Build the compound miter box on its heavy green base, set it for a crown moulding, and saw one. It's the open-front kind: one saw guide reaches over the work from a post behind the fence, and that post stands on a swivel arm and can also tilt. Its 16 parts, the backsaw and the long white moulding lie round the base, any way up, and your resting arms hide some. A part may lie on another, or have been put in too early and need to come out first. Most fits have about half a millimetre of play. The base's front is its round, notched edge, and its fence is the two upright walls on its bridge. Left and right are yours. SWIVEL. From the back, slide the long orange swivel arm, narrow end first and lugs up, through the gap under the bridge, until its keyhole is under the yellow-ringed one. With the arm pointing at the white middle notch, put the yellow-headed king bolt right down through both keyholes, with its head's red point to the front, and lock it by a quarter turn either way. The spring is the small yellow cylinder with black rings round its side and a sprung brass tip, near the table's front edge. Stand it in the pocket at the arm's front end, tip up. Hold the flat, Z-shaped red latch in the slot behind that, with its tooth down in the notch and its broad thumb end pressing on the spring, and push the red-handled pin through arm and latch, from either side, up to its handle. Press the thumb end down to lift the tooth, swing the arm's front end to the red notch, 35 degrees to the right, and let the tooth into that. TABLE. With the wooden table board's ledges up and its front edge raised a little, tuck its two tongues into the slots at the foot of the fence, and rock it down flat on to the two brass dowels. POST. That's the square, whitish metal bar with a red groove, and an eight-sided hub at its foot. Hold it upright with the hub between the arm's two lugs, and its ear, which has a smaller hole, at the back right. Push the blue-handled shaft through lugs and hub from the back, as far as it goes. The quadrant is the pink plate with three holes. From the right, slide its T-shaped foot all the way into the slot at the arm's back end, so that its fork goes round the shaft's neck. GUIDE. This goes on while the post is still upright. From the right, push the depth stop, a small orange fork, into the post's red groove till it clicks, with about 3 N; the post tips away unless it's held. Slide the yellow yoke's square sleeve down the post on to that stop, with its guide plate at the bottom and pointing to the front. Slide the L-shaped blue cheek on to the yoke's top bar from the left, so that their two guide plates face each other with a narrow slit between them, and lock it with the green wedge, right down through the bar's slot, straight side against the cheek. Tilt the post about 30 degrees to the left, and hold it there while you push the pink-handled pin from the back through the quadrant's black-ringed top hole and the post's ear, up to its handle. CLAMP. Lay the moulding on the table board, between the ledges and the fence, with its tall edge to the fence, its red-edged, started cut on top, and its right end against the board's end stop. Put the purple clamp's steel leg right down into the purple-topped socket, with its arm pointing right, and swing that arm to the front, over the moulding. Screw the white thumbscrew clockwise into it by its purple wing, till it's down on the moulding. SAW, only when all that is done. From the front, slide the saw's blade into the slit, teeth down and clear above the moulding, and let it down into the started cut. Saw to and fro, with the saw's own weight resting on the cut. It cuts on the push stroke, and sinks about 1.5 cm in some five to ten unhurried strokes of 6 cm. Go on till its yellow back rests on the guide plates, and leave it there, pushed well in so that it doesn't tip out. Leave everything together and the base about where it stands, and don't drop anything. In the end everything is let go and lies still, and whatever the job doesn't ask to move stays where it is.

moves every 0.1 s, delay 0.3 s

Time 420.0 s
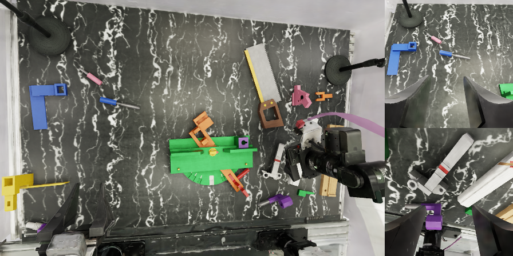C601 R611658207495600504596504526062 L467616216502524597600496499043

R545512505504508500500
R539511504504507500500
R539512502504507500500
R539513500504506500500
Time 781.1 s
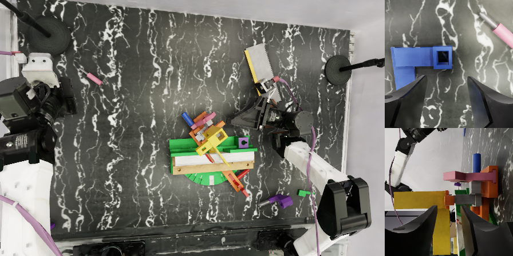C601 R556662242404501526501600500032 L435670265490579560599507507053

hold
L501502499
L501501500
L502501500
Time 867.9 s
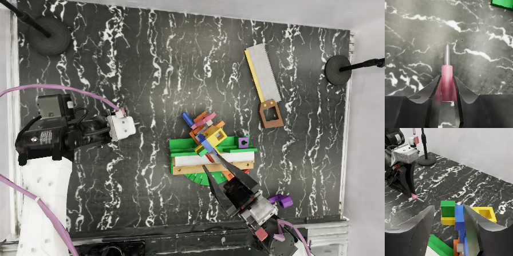C601 R532627218439485578579500561039 L482670238577563513523492403013

L514500499503502486490
L514503497501502487490
L513505496500501487490
L513506495499501487490
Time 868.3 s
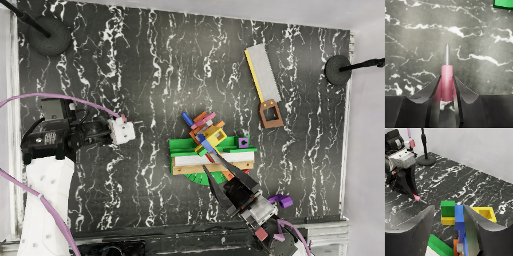C601 R532627218439485578579500561039 L483671240579559515519500402014

L513507494499501487490
L513505495499501488490
L513501495499501488490
L513498496499501488490
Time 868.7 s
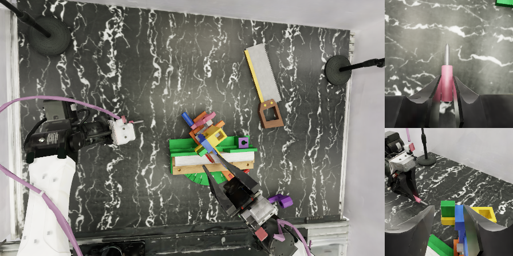C601 R532627218439485578579500561039 L483674240580558515519501402014

L513497495498501488490
L513497495498501488490
L513497495498501488490
L512497495498501488490
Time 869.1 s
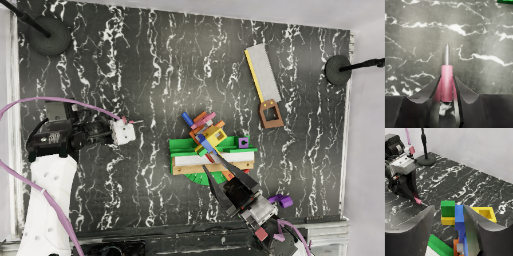C601 R532627218439485578579500561039 L483675240580558516518501402014

L510495495498500490490
L508493497499500492490
L506493498499500494490
L504494499500500496490
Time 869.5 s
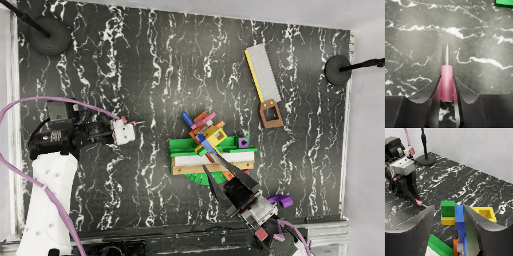C601 R532627218439485578579500561039 L485676239583554514518499402014

L502496499
L500498499
hold
hold
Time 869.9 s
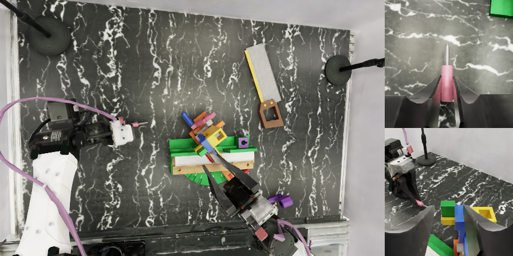C601 R532627218439485578579500561039 L487674239586549514518498402014

hold
hold
L499504500500500500490
L499507500501500498490
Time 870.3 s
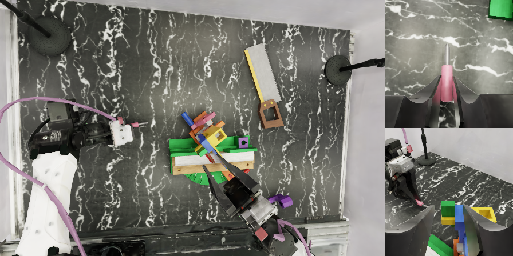C601 R532627218439485578579500561039 L487674238586548514518497402014

L499508500
L500510501501500497490
L500511503502500497490
L501511505503501497490
L500511505503501497490
L500510505503501498490
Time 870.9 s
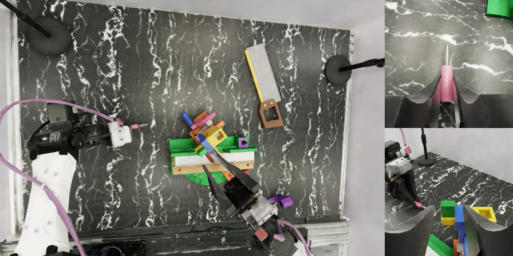C601 R532627218439485578579500561039 L486675237587547514518495402014

L500507505503500499490
L500505506503500499490
L501503505503500499490
L500502505
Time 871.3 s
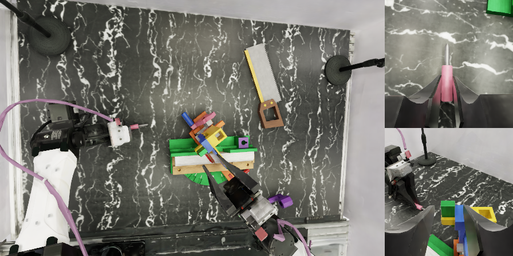C601 R532627218439485578579500561039 L486678237588545513518495402014

L500503505
L500503505
L500503504
L500503503
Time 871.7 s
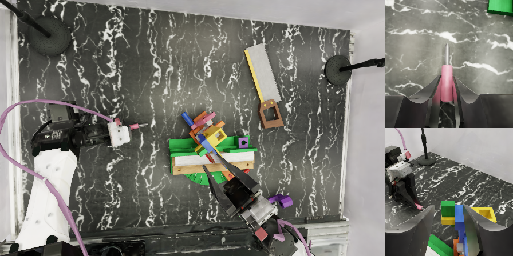C601 R532627218439485578579500561039 L486678237588545514518496402014

L500502502
hold
hold
hold
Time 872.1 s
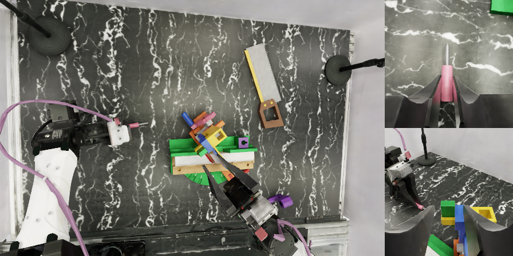C601 R532627218439485578579500561039 L486678238589543515518497402014

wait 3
L499500500
L499500500500500500490
L499500500500500500519
L499500500500500500519
L499500500500500500517
L499497500
L499497500
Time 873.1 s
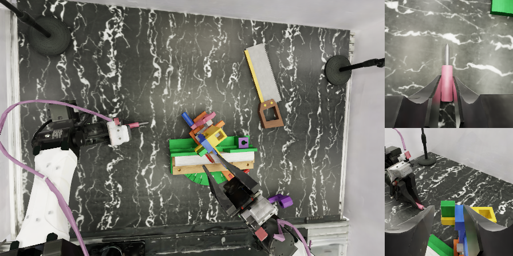C601 R532627218439485578579500561039 L487679238589543515518497402029

L499498500
L499498500
L493491499
L487485497
